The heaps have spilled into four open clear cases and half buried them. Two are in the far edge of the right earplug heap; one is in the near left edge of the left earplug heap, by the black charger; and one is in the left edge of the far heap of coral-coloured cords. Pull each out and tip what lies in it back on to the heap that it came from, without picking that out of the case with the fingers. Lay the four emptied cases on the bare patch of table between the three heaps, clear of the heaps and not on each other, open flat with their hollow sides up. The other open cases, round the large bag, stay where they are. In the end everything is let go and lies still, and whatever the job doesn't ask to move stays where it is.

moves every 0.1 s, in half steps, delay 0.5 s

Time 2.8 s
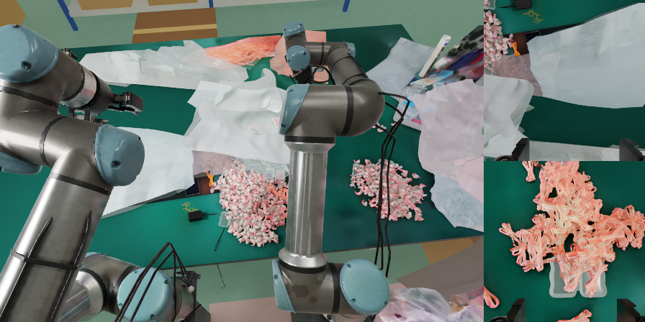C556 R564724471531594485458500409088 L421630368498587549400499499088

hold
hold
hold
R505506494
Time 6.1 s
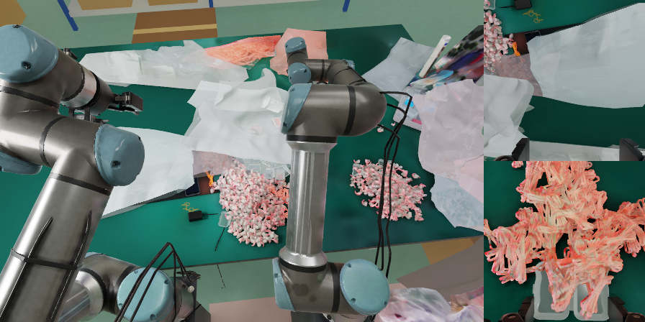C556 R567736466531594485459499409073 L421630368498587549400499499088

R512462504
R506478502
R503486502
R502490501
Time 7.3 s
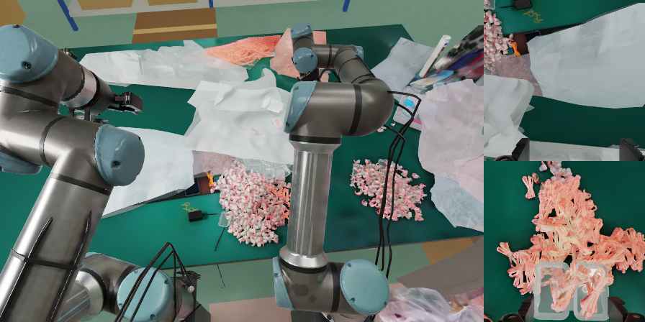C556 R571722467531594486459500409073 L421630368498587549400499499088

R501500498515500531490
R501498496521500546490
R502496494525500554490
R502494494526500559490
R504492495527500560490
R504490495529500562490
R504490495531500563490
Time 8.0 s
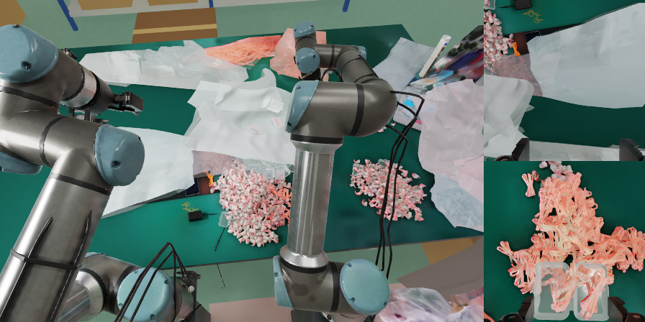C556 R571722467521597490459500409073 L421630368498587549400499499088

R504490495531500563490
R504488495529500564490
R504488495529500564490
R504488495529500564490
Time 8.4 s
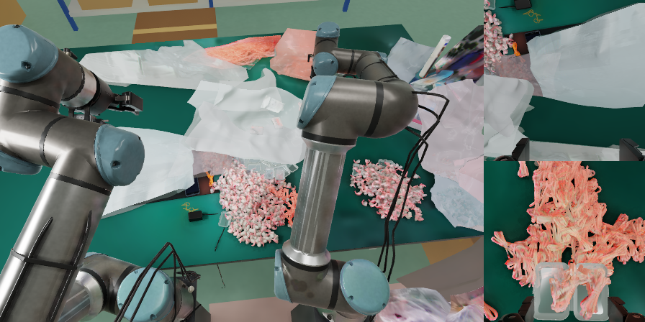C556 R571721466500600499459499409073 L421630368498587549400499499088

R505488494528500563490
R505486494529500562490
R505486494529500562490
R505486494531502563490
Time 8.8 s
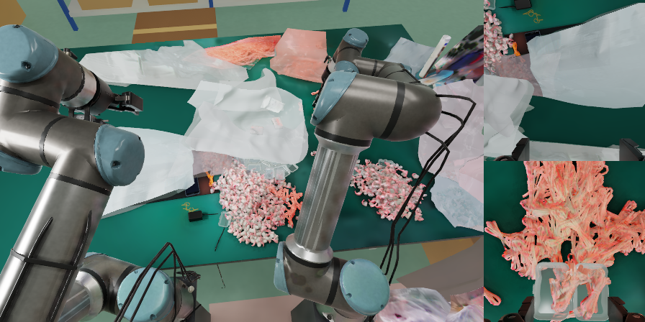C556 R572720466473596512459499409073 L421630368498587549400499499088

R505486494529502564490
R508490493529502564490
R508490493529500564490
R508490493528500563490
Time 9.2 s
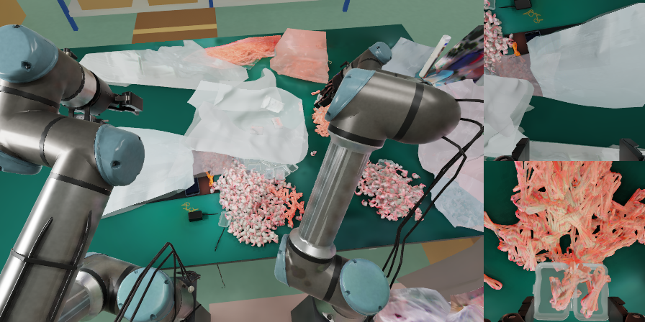C556 R572719465449583522459499409073 L421630368498587549400499499088

R508490493528500563490
R508490493528502563490
R506492495521502548490
R507496498515502534490
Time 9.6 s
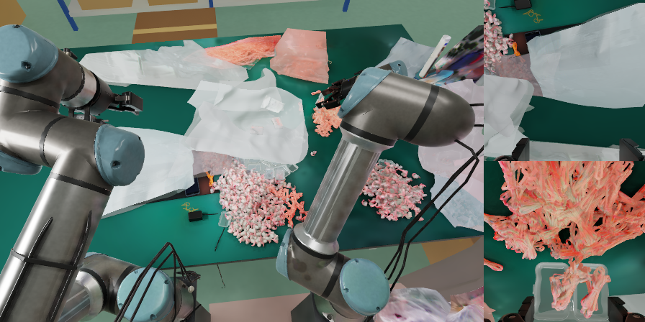C556 R573717464430564532459500409073 L421630368498587549400499499088

R506498499508502519490
R504500501504502511490
R502498494498498489490
R501496486492494471490
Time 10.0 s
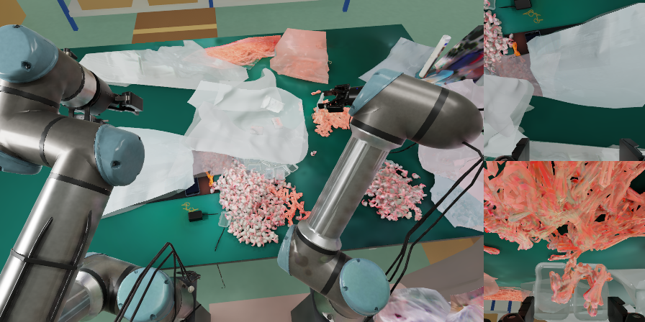C556 R573715463415538538459500409073 L421630368498587549400499499088

R501492478487492453490
R500486473483490442490
R502486471482488437490
R503484470482488434490
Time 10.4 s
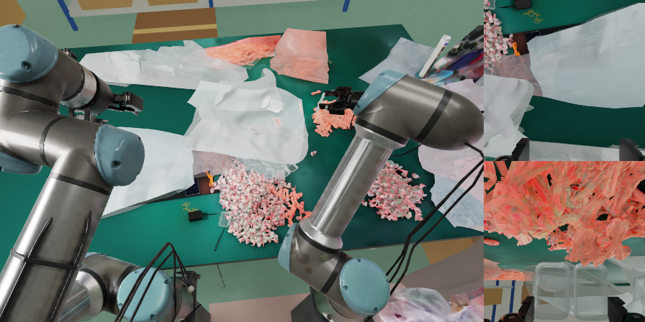C556 R574715463414533539459500409073 L421630368498587549400499499088

R503484470483488432490
R504482471483488432490
R504482471484488431490
R504480471484490431490
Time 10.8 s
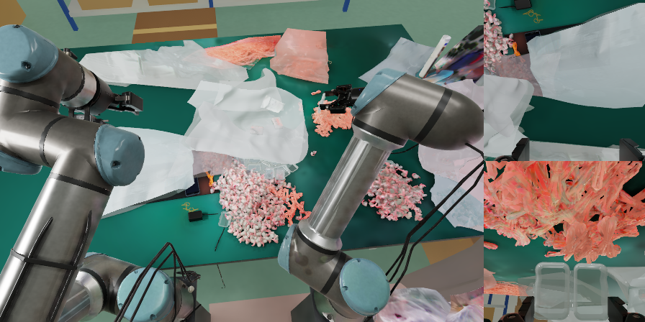C556 R574713460421553532464503407073 L421630368498587549400499499088

R506478472484490431490
R506478472484490431490
R508478473484488431490
R508476473483488432490
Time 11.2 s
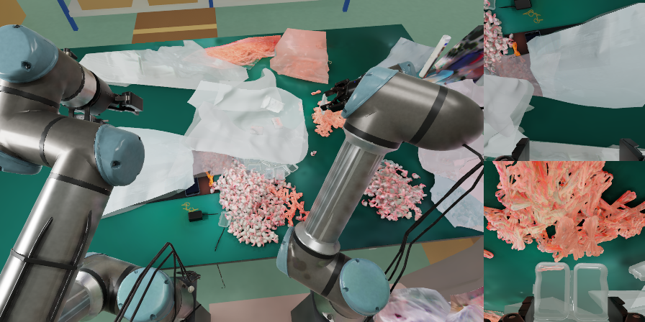C556 R574712457435572525470505405073 L421630368498587549400499499088

R508476473483488432490
R506474472483488432490
R506480479488492449490
R504484485492494464490
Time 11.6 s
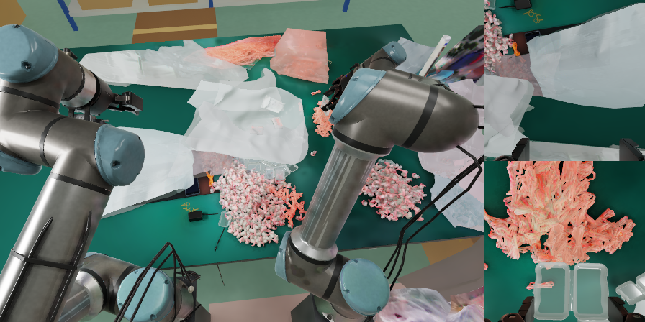C556 R575710453457589516476506403073 L421630368498587549400499499088

R503488492497498478490
R502492497498500489490
R500494500500500493490
R502496501
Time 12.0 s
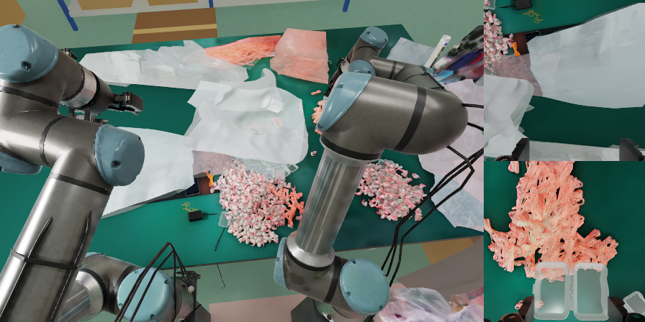C556 R575708449484599507484504401073 L421630368498587549400499499088

R500496503
hold
hold
hold
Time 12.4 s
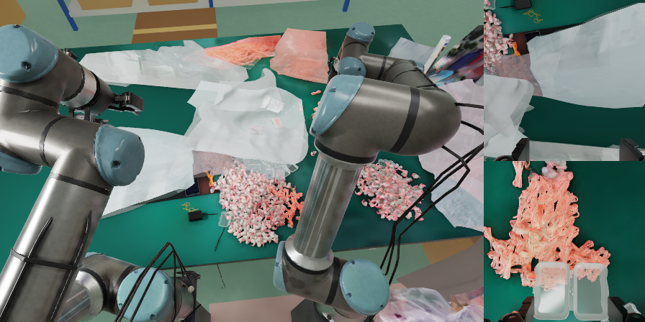C556 R576707448491599505485504401073 L421630368498587549400499499088

hold
hold
hold
R499516484498500499490
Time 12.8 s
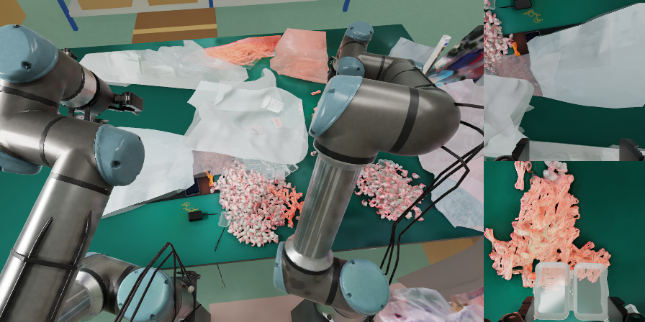C556 R576707449492600506485505401073 L421630368498587549400499499088

R498550449495498486490
R499592394490494473490
R498624339487492458490
R501640298485490446490
R502630287486490445490
R504602314489492454490
R504566368494494468490
R502538417497496480490
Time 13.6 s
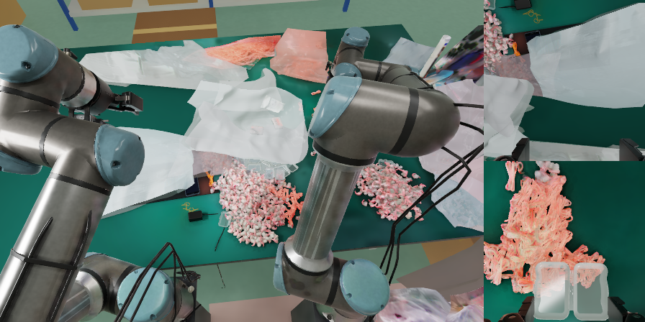C556 R576714441499600503486503401073 L421630368498587549400499499088

R501518456498498489490
R501508478
R500504490
R501502496
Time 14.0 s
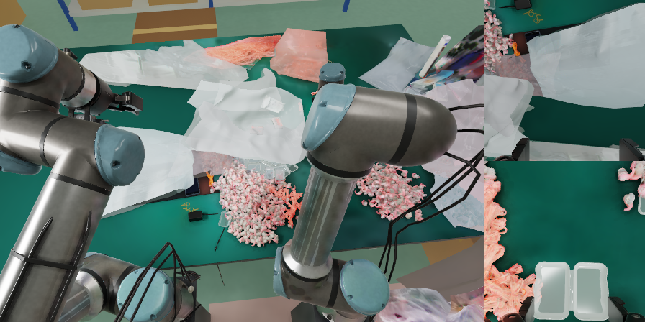C556 R576728418520598498490500400073 L421630368498587549400499499088

hold
hold
hold
hold
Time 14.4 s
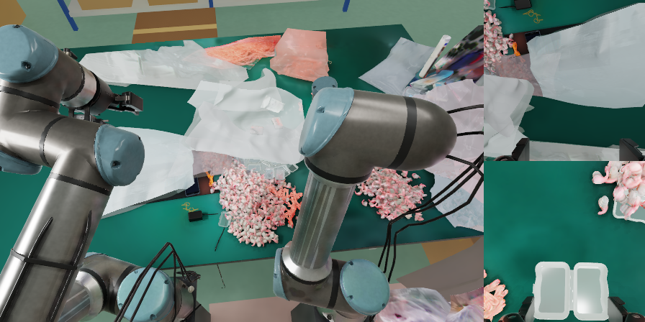C556 R576731412524597498491500400073 L421630368498587549400499499088

R500510500
R500520500
R500524500
R500528500
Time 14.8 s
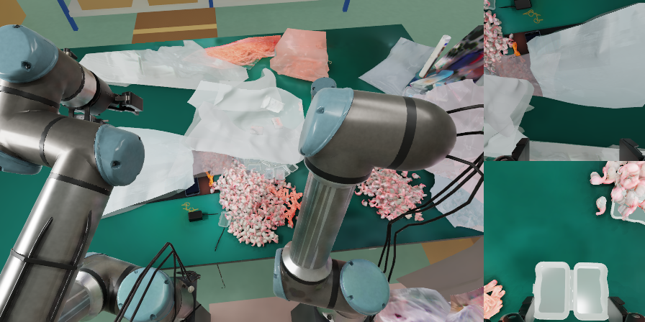C556 R576731412525597498491500400073 L421630368498587549400499499088

R500524500
R500518500
R500512500
R498508499
R498506499499500502514
R498504499499500502512
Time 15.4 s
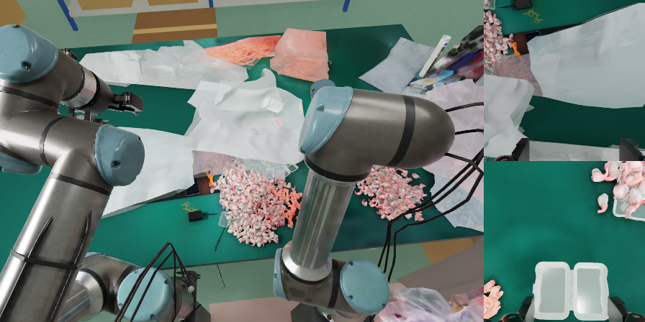C556 R576734412525597498491500400073 L421630368498587549400499499088

R500502500499500502512
R501500498500500500512
R501490498500500500508
R502478501
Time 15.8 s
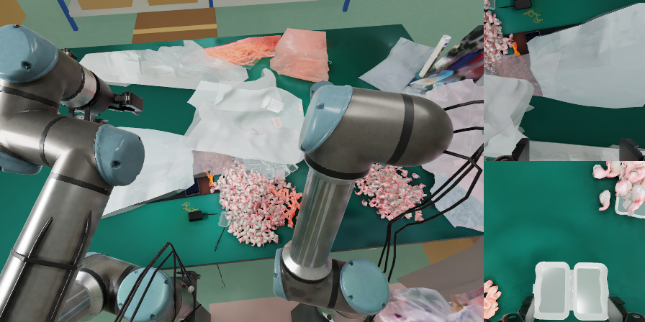C556 R576735412524597498491500400073 L421630368498587549400499499088

R502462501
R502446501
R509456502500500500460
R514468501500500500460
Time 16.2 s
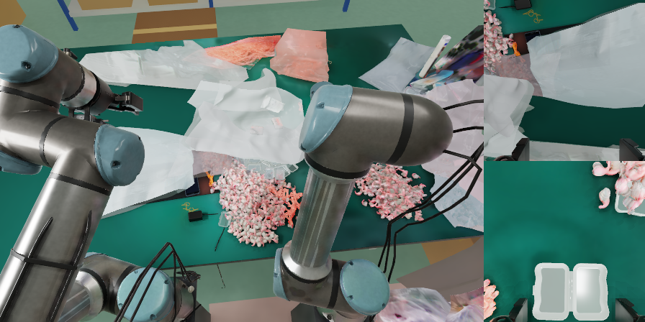C556 R576735412524597498491500400085 L421630368498587549400499499088

R520484500500500500460
R523494500
R520498500501500498460
R514498501501500498460
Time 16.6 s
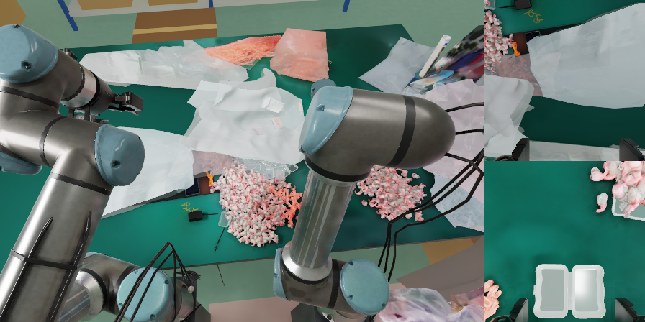C556 R576731412524597497491499400085 L421630368498587549400499499088

R509500502501500498460
R504500501501500498460
R503506500500500500471
R500512500500500500486
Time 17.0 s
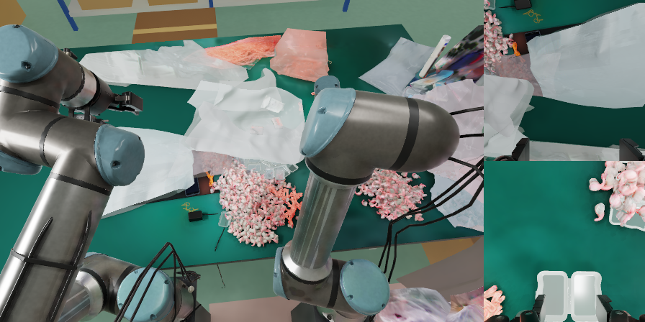C556 R578729412524597497491499400045 L421630368498587549400499499088

R500516500500500500495
R500518500
R500516500
R500512500
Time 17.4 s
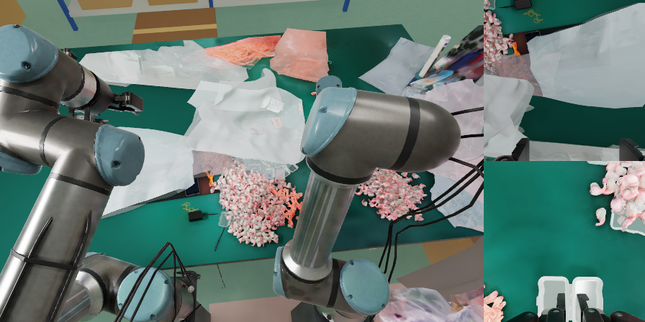C556 R579730412524597498491500400005 L421630368498587549400499499088

R500510500
R500506500
R500504500
hold
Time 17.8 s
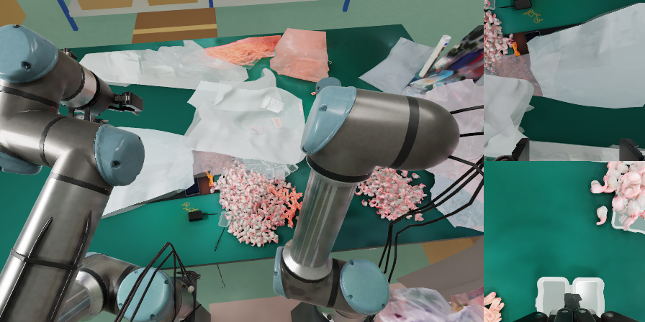C556 R579731412524597497491500400001 L421630368498587549400499499088

R476470502
R452436504
R442396504500500500540
R442362507500500500540
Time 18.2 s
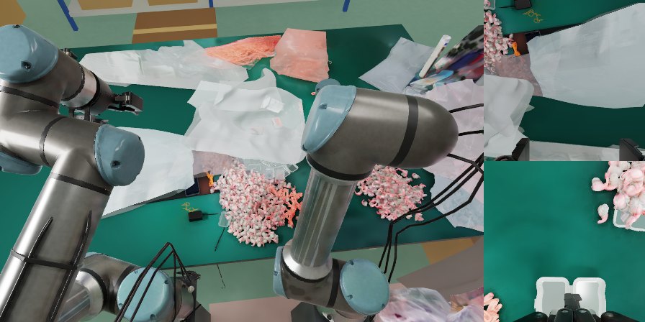C556 R579733412524597497491500400001 L421630368498587549400499499088

R456384505500500500540
R472414504501500498540
R484448501501500498540
R492472501503500500526
R496484502502500501518
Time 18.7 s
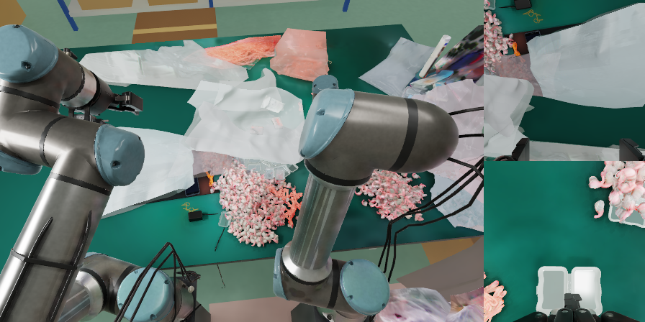C556 R574725412524597497491499400001 L421630368498587549400499499088

R497490500502500501517
R499494502
hold
hold
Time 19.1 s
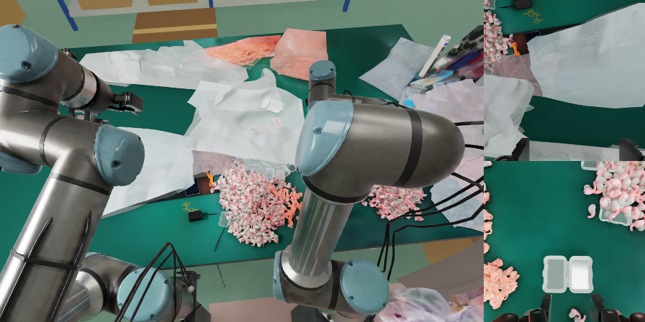C556 R571715412524597497491499400049 L421630368498587549400499499088

hold
hold
hold
R506510492496502495500
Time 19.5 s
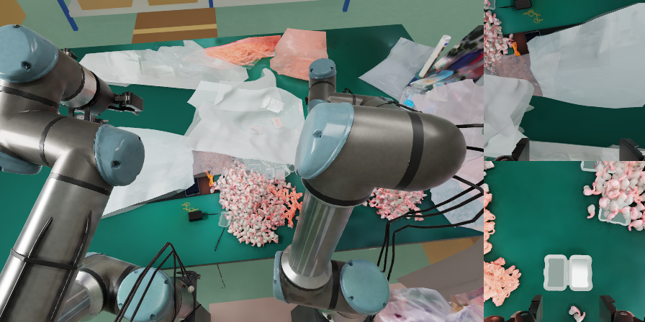C556 R571714413524597498491500400059 L421630368498587549400499499088

R521528476492508484500
R543550452485518466500
R562570427479526447500
R581576408480530430500
R588570401481528418500
R588556406485524414500
R574538421490516420500
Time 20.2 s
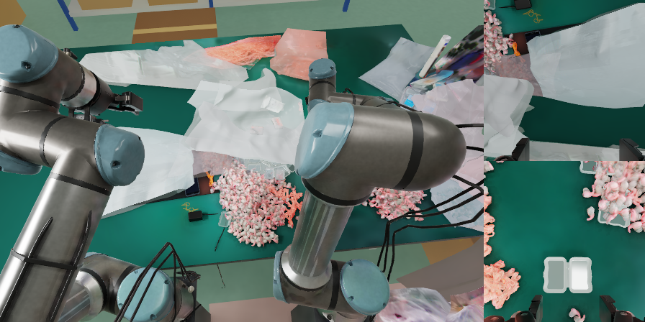C556 R572716411527596496489499401059 L421630368498587549400499499088

R556524442495510436500
R536512462497504458500
R520506477499502474500
R510504487500502487500
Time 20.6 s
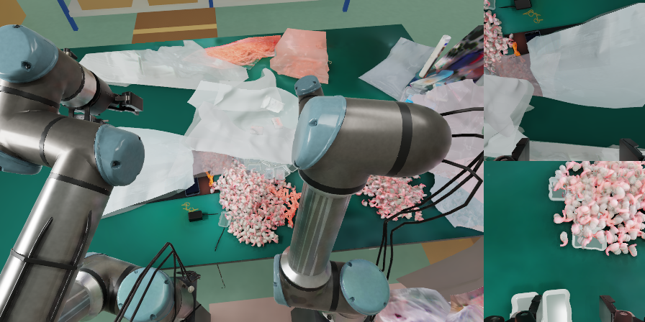C556 R582725400552584483476495403059 L421630368498587549400499499088

R505502494499500494500
R501502496
hold
hold
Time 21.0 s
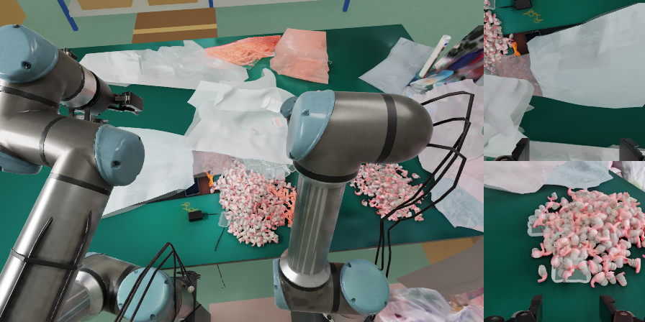C556 R589727394571567478471499404059 L421630368498587549400499499088

hold
hold
hold
hold
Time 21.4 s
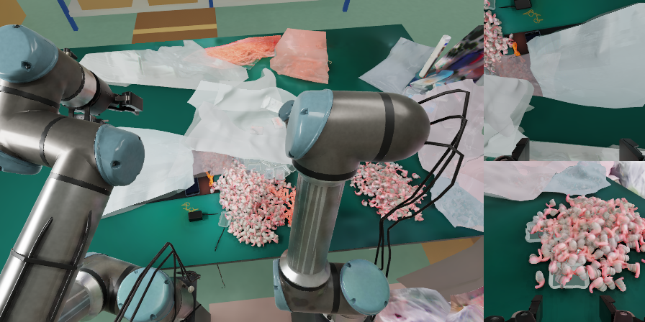C556 R590727393572566478471500404059 L421630368498587549400499499088

R505510504
R510520507
R517528508
R521532508
R528532506
R532530504
R536524499
R539518494
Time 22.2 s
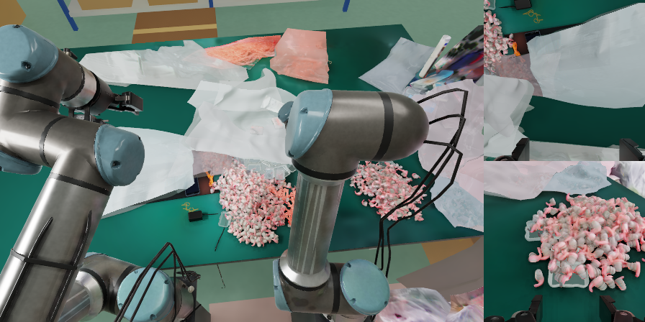C556 R590729393572566478471500404059 L421630368498587549400499499088

R539510491
R536506489
R531502485
R526502482
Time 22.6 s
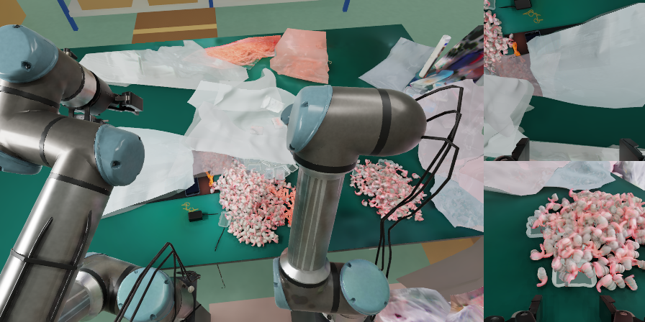C556 R593733394572566478471500404059 L421630368498587549400499499088

R523500482
R521498486
R518496489
R519496492
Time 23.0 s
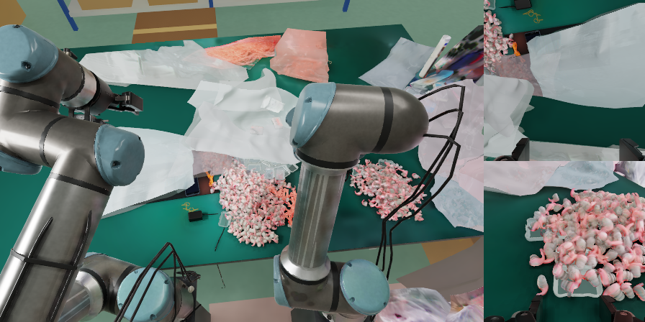C556 R598734393572566478471499404059 L421630368498587549400499499088

R516498495
R514498495
R511498496
R510498497
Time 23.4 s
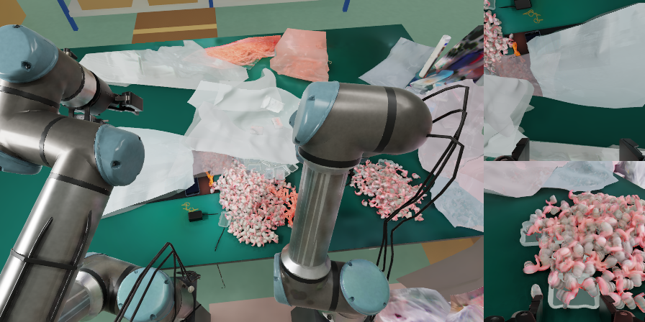C556 R600734391572566478471499404059 L421630368498587549400499499088

R507498498501502498460
R506498499501502498460
R503498500501502498460
hold
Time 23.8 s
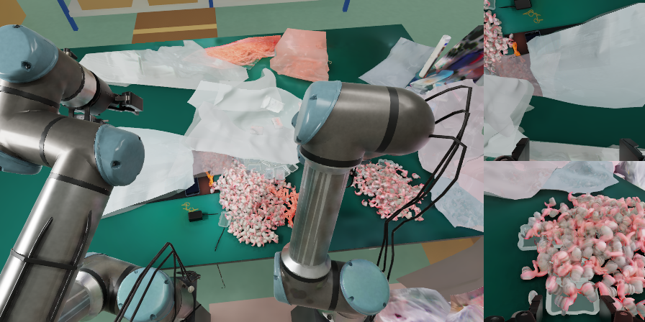C556 R602734390572566478471499404059 L421630368498587549400499499088

R498496499500500500460
R500494500500500500460
R498488499500500500460
R498480496
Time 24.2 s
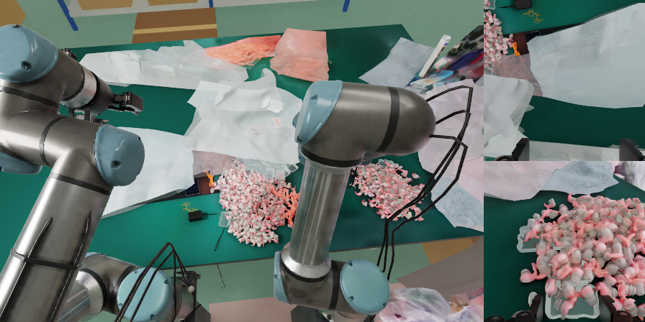C556 R602734390572566478471500404053 L421630368498587549400499499088

R500464497
R500452497
R498430499
R500414500
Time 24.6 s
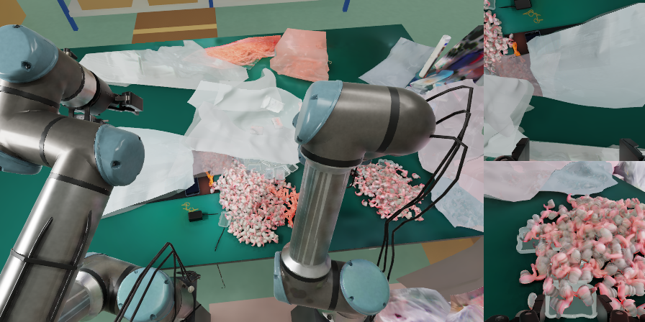C556 R602734390572566478471500404053 L421630368498587549400499499088

R512414484500512500490
R523418465501526498490
R534426448500538497490
R542432437498544496490
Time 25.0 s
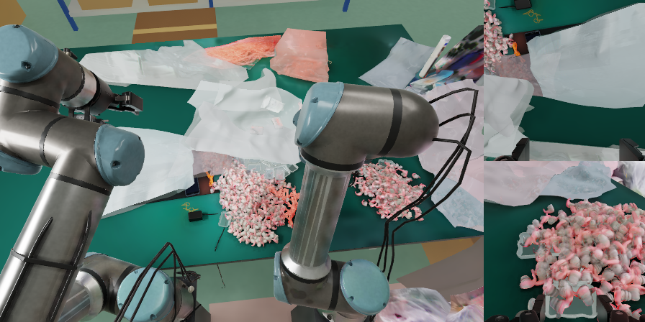C556 R602730389572566478471500404053 L421630368498587549400499499088

R540450440498548493490
R535464446496550492490
R530478453494552488490
R527486458492552487490
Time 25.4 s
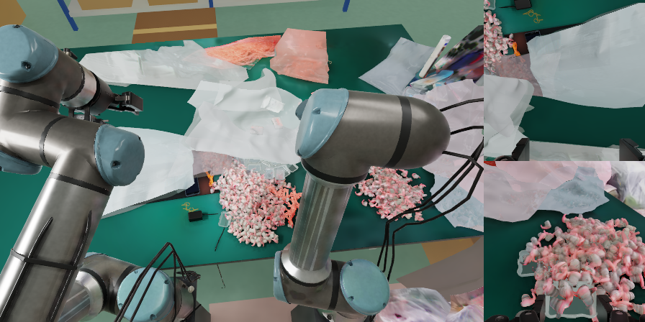C556 R604720387571565473465500406053 L421630368498587549400499499088

R524492461488552486490
R524496461486552485490
R521496461484552485490
R521496461482552484490
